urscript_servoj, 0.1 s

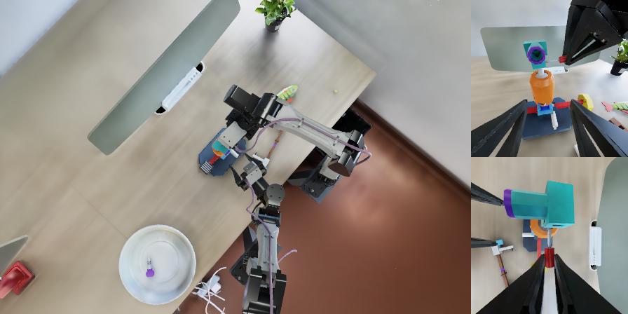R joints 12 101 96 -66 -22 -78, 370 -77 228, 22 42 -88, 97 1 25, 13. L joints -60 81 27 39 -48 -11, 286 -19 191, 97 -17 -18, -18 -98 -1, 60. Camera 240 50 1176, 7 -7 -100, -75 -66 0
servoj([0.2078, 1.7549, 1.6740, -1.1588, -0.3780, -1.3615]) # right
rq_move(218) # right
servoj([-1.0450, 1.4208, 0.4672, 0.6853, -0.8447, -0.1954]) # left
rq_move(86) # left

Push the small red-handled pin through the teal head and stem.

servoj([0.2062, 1.7553, 1.6790, -1.1553, -0.3787, -1.3630]) # right
rq_move(255) # right
rq_move(84) # left
